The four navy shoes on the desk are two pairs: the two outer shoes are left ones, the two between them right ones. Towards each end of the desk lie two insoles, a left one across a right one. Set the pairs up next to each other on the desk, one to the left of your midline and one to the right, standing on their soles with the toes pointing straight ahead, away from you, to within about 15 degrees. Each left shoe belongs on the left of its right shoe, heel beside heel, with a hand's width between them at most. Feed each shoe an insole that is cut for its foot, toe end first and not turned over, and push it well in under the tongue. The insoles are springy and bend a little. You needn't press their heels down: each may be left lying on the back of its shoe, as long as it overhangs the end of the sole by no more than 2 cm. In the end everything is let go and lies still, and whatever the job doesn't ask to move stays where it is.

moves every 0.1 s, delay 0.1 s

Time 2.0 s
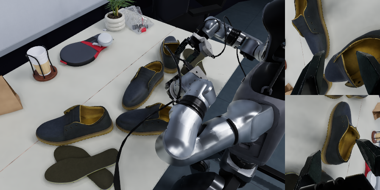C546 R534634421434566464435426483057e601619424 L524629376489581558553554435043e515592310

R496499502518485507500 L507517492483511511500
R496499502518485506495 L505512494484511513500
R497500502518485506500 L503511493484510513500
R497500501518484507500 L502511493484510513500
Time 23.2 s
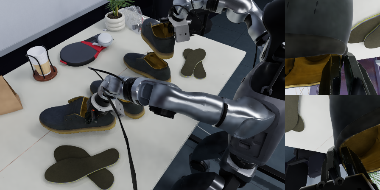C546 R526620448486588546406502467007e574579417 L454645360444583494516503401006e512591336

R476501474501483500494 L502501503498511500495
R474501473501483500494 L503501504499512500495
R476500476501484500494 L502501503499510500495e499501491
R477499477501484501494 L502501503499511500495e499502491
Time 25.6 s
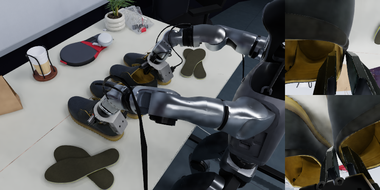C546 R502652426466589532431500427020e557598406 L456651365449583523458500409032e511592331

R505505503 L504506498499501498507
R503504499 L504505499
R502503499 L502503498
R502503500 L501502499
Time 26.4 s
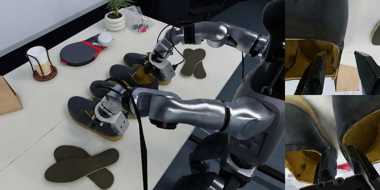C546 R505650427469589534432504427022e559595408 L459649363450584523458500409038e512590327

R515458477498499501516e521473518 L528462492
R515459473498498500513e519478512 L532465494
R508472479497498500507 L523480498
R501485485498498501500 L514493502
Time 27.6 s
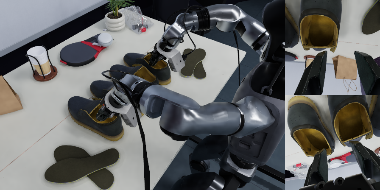C546 R511634420468589533432503427039e567585414 L468635359450583523458500409038e516581316

hold
hold
R504501503500504500500 L502503495500495499505
R509503506499509500500 L503505491500490498505
R516505510499515500507 L506508486500483496511
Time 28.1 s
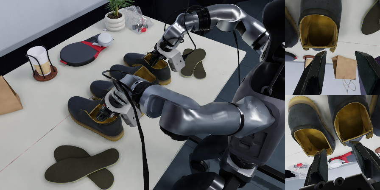C546 R511634421469589534430503429039e567585415 L468635359450584522460500408041e516581316

R520508511499519500507 L507510481499478495509
R523510512499521500509 L509512479499476494513
R523510512498522499506 L509512478500476494509
R524510513498523499508 L509512478500476495512
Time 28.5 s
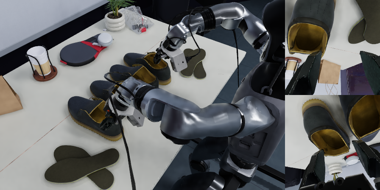C546 R518635425476589539416501446049e571585418 L470638353450586509483500401056e516582314

R523510512499523499506 L509512478500475495508
R524510513499522499508 L509512478499475494512
R524510512499522499505 L509512478500475494509
R524510513499522500507 L509511477500475494513
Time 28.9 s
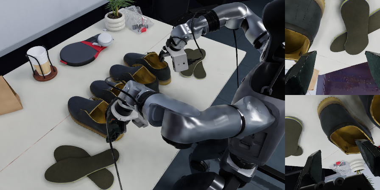C546 R527638430489589543404501474059e575586421 L473642346455589493516500401073e516583313

R524510512499522500505 L510511477499475495509
R524510513499523500508 L506508485499484496505
R524510513499523499506 L503505492499492498500
R524510513499522499508 L501502496
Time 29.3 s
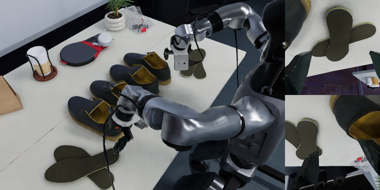C546 R534640434499590544400500497067e578587422 L475644341462591484535499406081e516584312

R524509513499522499505 L500500496e500504496
R523509512499521499507e505497501 L500500497
R520508510499518499505e503496500
R517508509499515499500 L498498500
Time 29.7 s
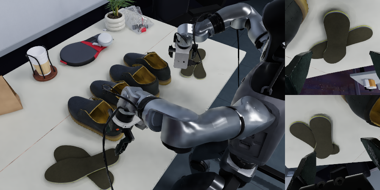C546 R541642438511590542403501523075e580587423 L476645340463591483537498407081e516585312

R511507506500509499500
R508505505500507500505
R508505505500507500505
R509505505500507500500
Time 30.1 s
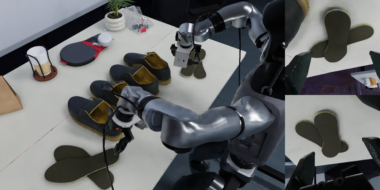C546 R545643440516591539406501535080e580587423 L476645340462591483536498407081e516585312

R509505505500507499500
R509505505500507499500e500497499
R509505505500507499500e499497499
R507504505500505499500
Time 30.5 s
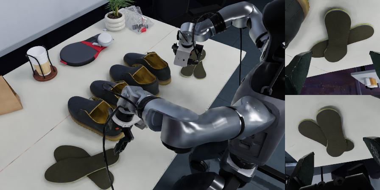C546 R548644441519591537410501543081e581587424 L476645340462591483536498407081e516585312

R504504503
R502502503
R501502502
R501502502
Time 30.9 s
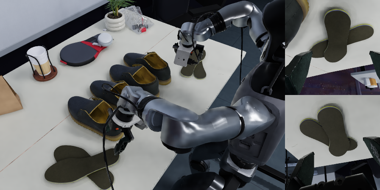C546 R549645441521591536411502546081e581586424 L476645340462591483537498407081e516585312

R501502502
R501502501
hold
hold
hold
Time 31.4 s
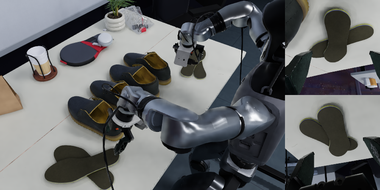C546 R549645442521591537411502546081e581587424 L476645340462591483537498407081e516585312

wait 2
R501510502502500499500 L498511499500500502500
R502521503504499498500 L495521498499500503500
R503532505506499498500 L492532497499501505500
R504536507507499498500 L491537498498501506500
R503532507506499499500 L489533497499500507500
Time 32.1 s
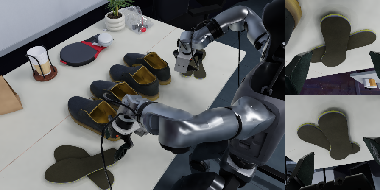C546 R550656442523588541410503544081e578592424 L474655339460590481537497407081e514588314

R502526506504499499500 L491526497499500506500
R501522505 L494522498500500504500
R500516503 L496517499
R499511503 L497512500
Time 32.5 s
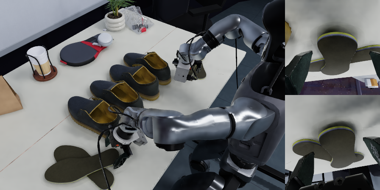C546 R551664443524587544410503543081e576598423 L473663338456588481536498407081e512593317

R499504502501500501460 L498505500500500501460
R500502501501500501460 L500502500500500500460
R500500501501500501460 L500500500500500500460
R501500500500500500460 L500500500500500500460
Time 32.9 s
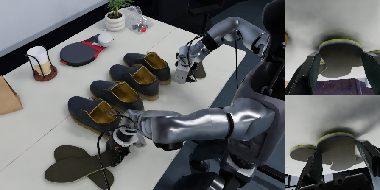C546 R551666444523586545410502543055e576599423 L472665338455587481536498407055e511594318

R501500500500500500460 L500500500500500500460
R501500499500500499460 L500500500500500500460
R501491499 L500488499
R501482499 L500475500
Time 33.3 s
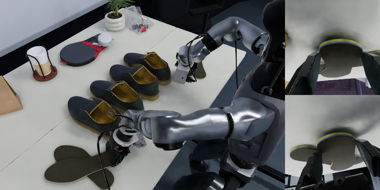C546 R551665444523586545410501543055e576598423 L472665338455587481536498407054e512594318

R498466497498496500490 L505459504501505497490
R496456495497493501490 L510452508501511493490
R494459491494488501490 L514454513501517490490
R492468487493484500490 L517461516501520488490
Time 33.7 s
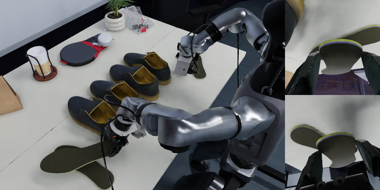C546 R550653444520587545408500539055e579591424 L472650340456589486531500405054e514587313

R493479488493485500490 L512477512501514491490e504497493
R493485491495489501490 L506490505501506495490e501502495
R495490493497492501490 L502497503
R494491495498494501490 L499496503
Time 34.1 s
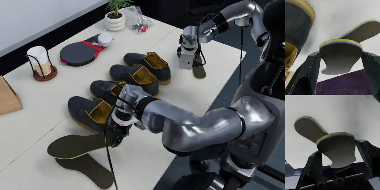C546 R548646441513590541403502526055e583585424 L476643343464593492517498401054e516585310

R494491495498494501490 L500498502
R494490496497495501490 L500498501
R495490497498496502490
R496493498499498501490
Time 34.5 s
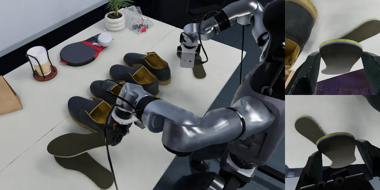C546 R547644440510591539402503519055e584584424 L476642343463593493517499401054e516585310

R498496498
R498498498
R497498498
R497498498
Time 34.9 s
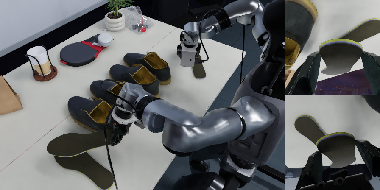C546 R547643440510592539402503518055e585584424 L476642343463593493517499401054e516585310

R497498498
R498498499
R499498499
hold
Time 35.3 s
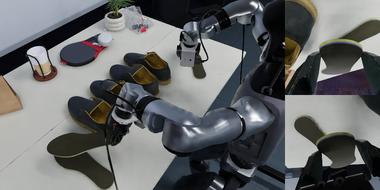C546 R546643439509592539402502518055e584584424 L476642344463593493517499401054e516585310

hold
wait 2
R499495493499495500490 L503497500500503499490
R497491486498490500490 L507493501499505499490
R496485475496483499490 L513484501499511497490
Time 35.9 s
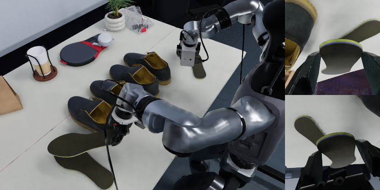C546 R545641437507592539401501513055e585582424 L477641343464593493515498401054e517584309

R496482469495479498490 L518477503499514496490
R495480465495477498490 L522474502499517495490
R495480463495477498490 L525476503498517494490
R496481463495477498490 L526477503498518494490
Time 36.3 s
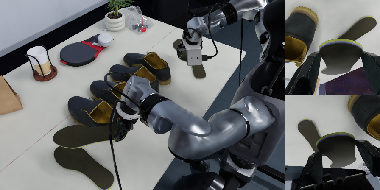C546 R543634428499594535400502492055e587579423 L482634343466594497501497400054e519583306

R496481463495476498490 L526478503498518494490
R496483464495476497490 L526480503499518494490
R496484464495476497490e496486491 L525483503499517493490
R495486463495476497490e494486490 L526486503498517493490
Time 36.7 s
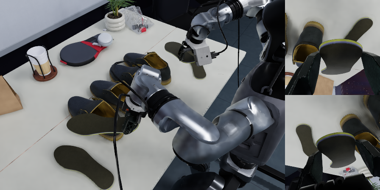C546 R541627416492595529407503465055e586575421 L490626343471596501481495402054e522582304

R496489464494477497490 L525488503498517493490
R497494466494479497490 L525489502499517494490
R495492466494479498490 L526489503499518493490
R496493470495481499490 L521496504498516492490
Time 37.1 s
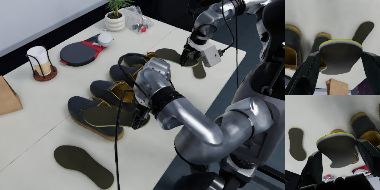C546 R539622403487597520422502438055e584571417 L498621343479598504459495409054e522581303

R496493473495483499490 L516503506497514491490
R496494478496486499490 L504514507496508491490
R496495479496487499490e493492491 L495521508497503492490e492492520
R496496481496488499490e493493491 L486522512498500495490e490494523
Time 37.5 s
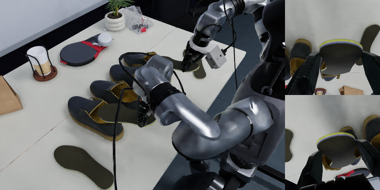C546 R537620394484598513435500424055e580570415 L502624346489599502448496415054e521580307

R497498482496489498490 L480520511
R493513492494493494490 L478520512500499500490
R488525501492496492490 L476515515502499502490
R480530512494499494490 L476513516503500503490
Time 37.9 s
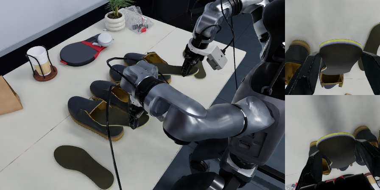C546 R535623390488599505444498417055e576571413 L495632349490600500448495415054e517580314

R475527520 L476512516503499503490
R472523523501501502490 L477511515503499504490
R472522525502501503490 L477510515503499504490
R472520524503501504490 L478509513503499504490
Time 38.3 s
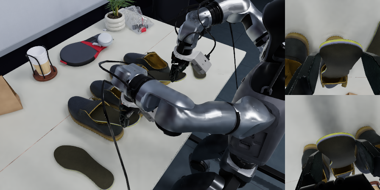C546 R526632396489599504444497417055e569579413 L488637355488599502447495415054e514584321

R473519524503500503490 L479508512503499504490
R475516522503500504490 L480507512503499504490
R476514522503500504490 L481507511503499504490
R478512520503501505490 L481506511503499504490
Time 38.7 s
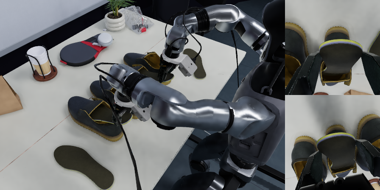C546 R519638402486599508445498417055e564584411 L483640359484599504447495415054e512587326

R479512519503500504490 L481506511503499504490
R479511519502500505490 L481506511503499504490
R479512520503500504490 L481506510503499504490
R487507515502501503490 L487503506502499503490
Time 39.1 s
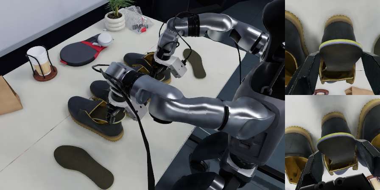C546 R510643408480597510446498416055e559590407 L476644363480598507447496415054e512590333

R495502512 L492500503
R501499509501502501522 L496498501501499501522
R501500507501501500522 L497498501501499501522
R501501505501501500519 L498498500501499501519
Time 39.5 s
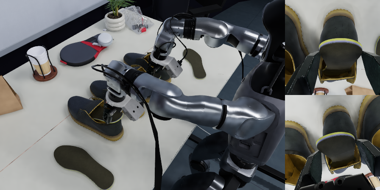C546 R508643410478597511446497416065e556592404 L475644364480598508447496415064e512591335

R502501503 L498499500
R502501503 L499499499
hold
hold
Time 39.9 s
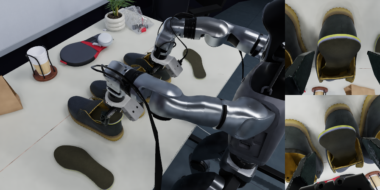C546 R509643411478597512445498416076e557592404 L475644364479597508448496415075e512590335

R503490498 L503489498
R506480496 L506479496
R511463490499499500507 L512464493500500499507
R513453484499499500507 L517455492500501499507
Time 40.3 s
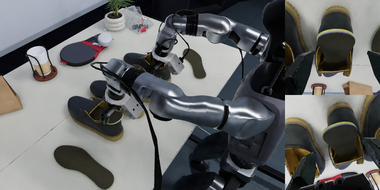C546 R511637411479597513444499417078e559588407 L475637362477597509449496414077e512587332

R510467486 L514469494
R505486489 L510489496499501497500
R501499495 L505502499
R500498498 L502502500
